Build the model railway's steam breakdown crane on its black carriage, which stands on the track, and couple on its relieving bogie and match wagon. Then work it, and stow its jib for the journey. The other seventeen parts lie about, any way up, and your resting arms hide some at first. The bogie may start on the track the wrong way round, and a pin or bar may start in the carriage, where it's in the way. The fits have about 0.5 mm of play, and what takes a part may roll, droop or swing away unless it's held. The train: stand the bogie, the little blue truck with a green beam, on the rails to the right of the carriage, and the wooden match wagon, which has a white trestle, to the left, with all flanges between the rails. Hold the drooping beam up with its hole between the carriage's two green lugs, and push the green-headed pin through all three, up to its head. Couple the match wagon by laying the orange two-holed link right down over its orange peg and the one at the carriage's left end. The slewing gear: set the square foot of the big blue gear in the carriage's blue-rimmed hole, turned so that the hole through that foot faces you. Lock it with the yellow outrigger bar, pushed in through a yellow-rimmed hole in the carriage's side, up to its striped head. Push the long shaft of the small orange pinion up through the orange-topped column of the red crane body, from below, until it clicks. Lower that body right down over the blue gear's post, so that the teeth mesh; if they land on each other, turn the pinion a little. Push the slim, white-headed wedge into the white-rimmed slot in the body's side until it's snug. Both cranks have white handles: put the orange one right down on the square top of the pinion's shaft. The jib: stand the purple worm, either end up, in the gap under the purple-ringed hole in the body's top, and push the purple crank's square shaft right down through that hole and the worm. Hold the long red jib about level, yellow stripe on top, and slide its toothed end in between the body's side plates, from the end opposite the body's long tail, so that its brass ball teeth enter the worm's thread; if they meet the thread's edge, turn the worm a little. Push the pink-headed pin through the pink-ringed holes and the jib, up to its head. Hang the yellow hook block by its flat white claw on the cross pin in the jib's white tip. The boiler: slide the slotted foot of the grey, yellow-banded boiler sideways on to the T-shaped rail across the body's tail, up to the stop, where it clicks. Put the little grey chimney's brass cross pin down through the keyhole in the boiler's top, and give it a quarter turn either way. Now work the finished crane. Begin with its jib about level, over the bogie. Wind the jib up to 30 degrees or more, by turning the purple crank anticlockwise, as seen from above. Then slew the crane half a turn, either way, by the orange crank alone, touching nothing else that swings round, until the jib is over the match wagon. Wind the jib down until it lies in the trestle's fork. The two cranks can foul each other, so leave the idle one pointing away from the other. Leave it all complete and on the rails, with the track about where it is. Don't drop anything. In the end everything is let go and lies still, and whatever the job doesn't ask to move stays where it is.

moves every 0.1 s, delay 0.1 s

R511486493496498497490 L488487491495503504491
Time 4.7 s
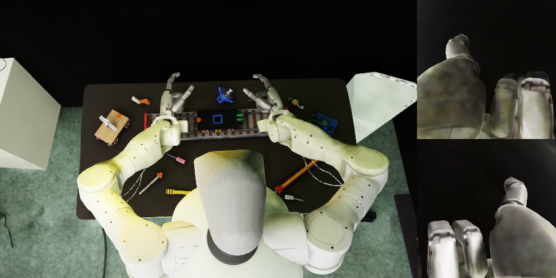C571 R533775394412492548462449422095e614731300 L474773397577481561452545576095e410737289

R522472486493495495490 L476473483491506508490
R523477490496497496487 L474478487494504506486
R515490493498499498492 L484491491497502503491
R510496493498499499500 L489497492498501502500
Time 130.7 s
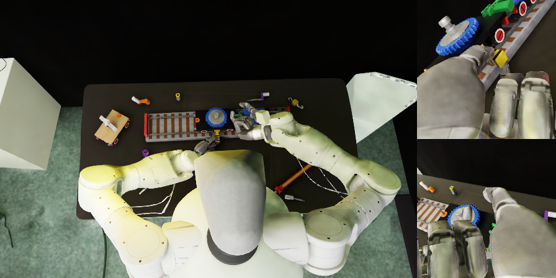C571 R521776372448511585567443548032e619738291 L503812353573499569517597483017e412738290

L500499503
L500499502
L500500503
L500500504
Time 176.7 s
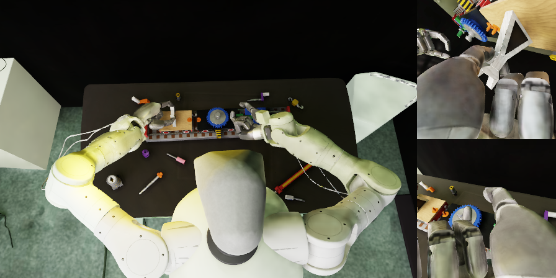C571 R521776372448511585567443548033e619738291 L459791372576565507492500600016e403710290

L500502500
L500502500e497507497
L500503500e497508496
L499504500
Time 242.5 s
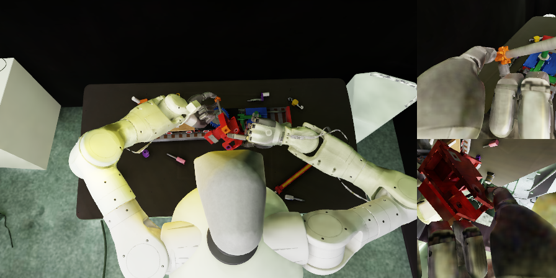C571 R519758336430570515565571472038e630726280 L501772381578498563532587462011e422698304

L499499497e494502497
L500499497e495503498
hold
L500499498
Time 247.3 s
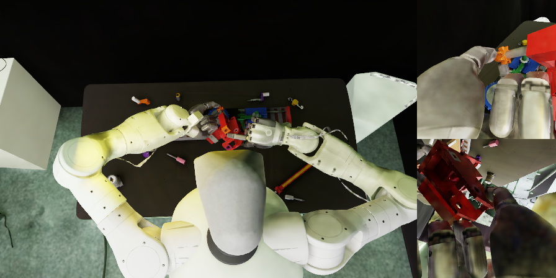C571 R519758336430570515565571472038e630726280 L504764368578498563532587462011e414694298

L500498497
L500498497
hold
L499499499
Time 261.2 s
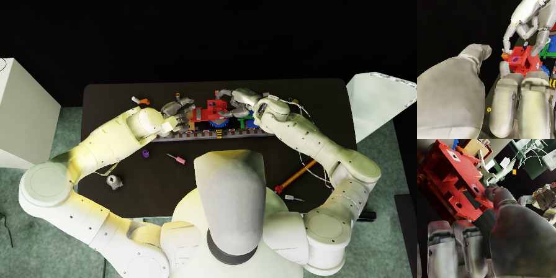C571 R506776374419558490512501401037e607742300 L481750365583500556509599487026e401684279

R501503501
R501504500
R500504500
R500504500
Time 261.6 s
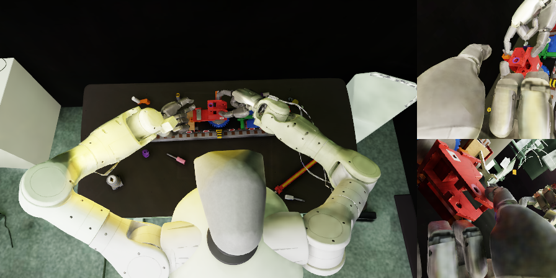C571 R506777374419558490512501401037e607742300 L481750365583500556509599487026e401684279

R500503500
R500503500
R500503500
R500504500
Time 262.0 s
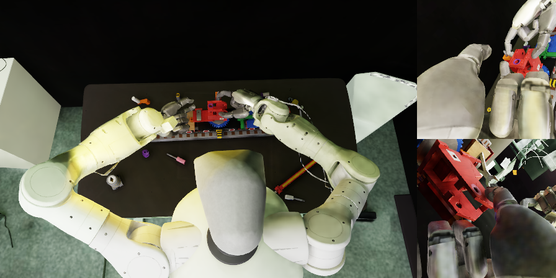C571 R506779374419558490512501401037e607743300 L481750365583500556509599487026e401684279

R500504500
R500503500
R500503501
R500504501
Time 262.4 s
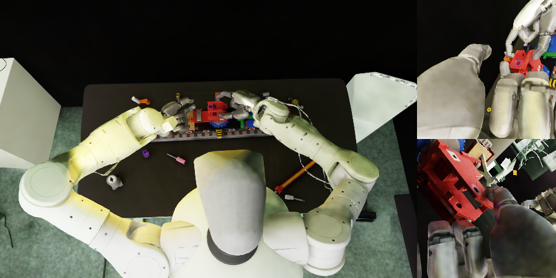C571 R506780374419558490512501401037e607743300 L481750365583500556509599487026e401684279

R500504500
R500504500
R500502500
hold
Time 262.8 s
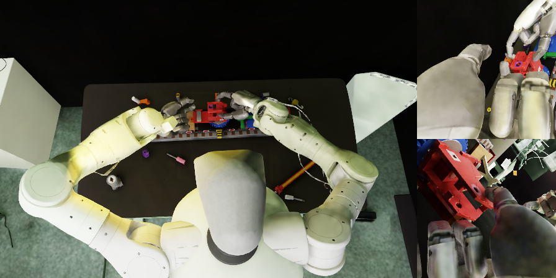C571 R506781374419558490512501401037e606743300 L481750365583500556509599487026e401684279

hold
hold
R501501500500500500514
hold
R500500500500500500495
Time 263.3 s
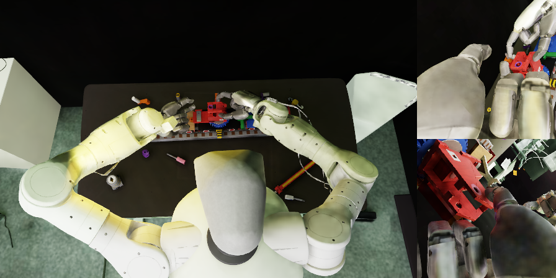C571 R506781374419558490513501401045e606743300 L481750365583500556509599487026e401684279

R500500500500500500488
R500500500500500500494
hold
hold
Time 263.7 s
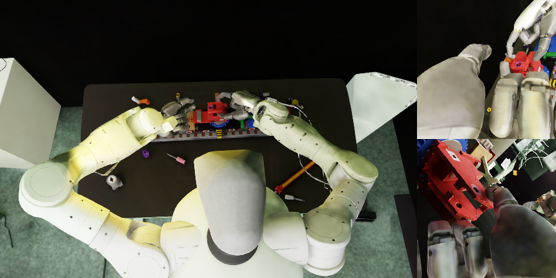C571 R506781374419558490513501401038e606743300 L481750365583500556509599487026e401684279

hold
R501500500500500500510
R501500500500500500510
R502501500500500500514
R503501500500500500511
R506500500500500500506
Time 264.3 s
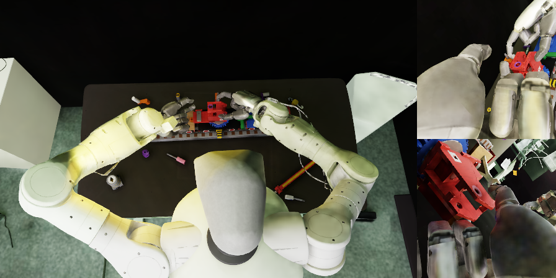C571 R507781374419558490513501401051e607743299 L481750365583500556509599487026e401684279

R507499500
R506499500
R505499500
R503500500
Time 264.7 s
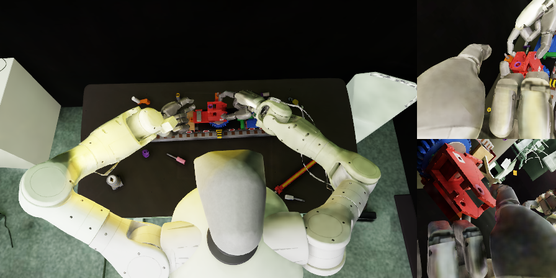C571 R509781374419558490513501401052e608743299 L481750365583500556509599487026e401684279

R503500500
R504500500
R504499501
R504499500
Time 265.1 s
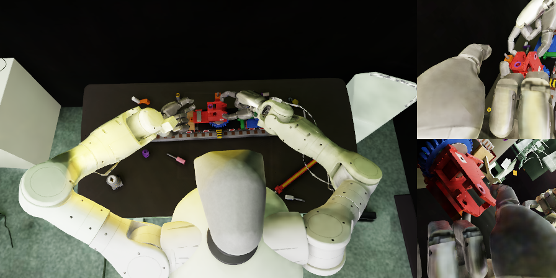C571 R510781374419558490513501401052e609742298 L481750365583500556509599487026e401684279

R504499500
R504499500
R504500500
R504500500
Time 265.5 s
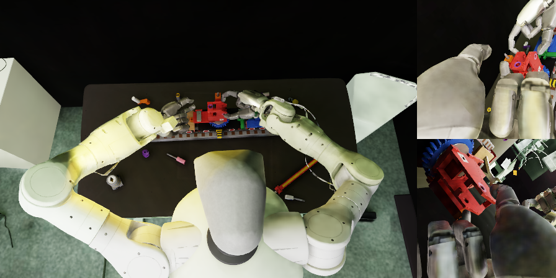C571 R512781374419558490513501401052e610742298 L481750365583500556509599487026e401684279

R503499500
R503499501
R504499500
R504499500
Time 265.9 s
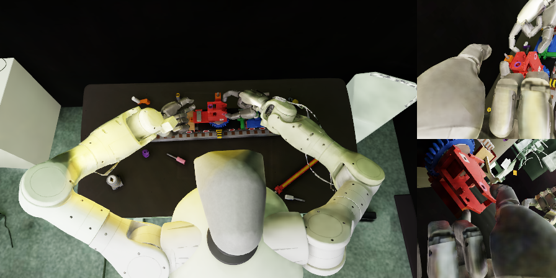C571 R513780375419558490513501401052e610742298 L481750365583500556509599487026e401684279

R502500500
hold
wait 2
R506491492501502492500
R512483485502504484500
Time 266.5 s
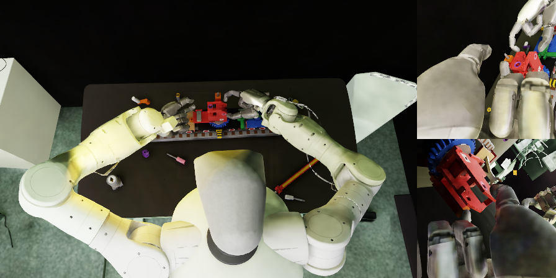C571 R514779373422561491512501401052e612740297 L481750365583500556509599487026e401684279

R514488486502504488496
R511497489501502494500
R510501489501501496500
R509500489501501496500
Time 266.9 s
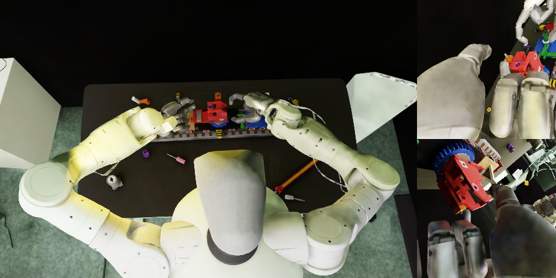C571 R519776368430571496508503400050e618735293 L481750365583500556509599487026e401684279

R510500490500501496500
R510500490500501497500
R509501489501501496500
R509500489501502496500
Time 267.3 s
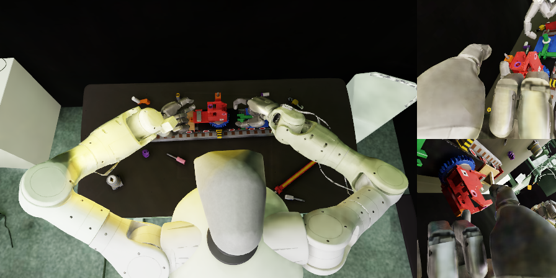C571 R523776363434575497507503400050e622733290 L481750365583500556509599487026e401684279

R509501489500501497500
R509502490500501498500
R509503489500501498500
R509503489501501497500
